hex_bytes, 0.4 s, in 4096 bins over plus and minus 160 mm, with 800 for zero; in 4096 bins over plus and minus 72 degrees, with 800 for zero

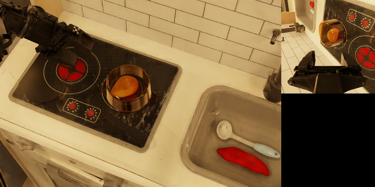R -105 535 394, 79 61 -2, -61 79 9, 51. Camera 632, 0 86 50, 100 0 0

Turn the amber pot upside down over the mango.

8067FF8058018047FD01B
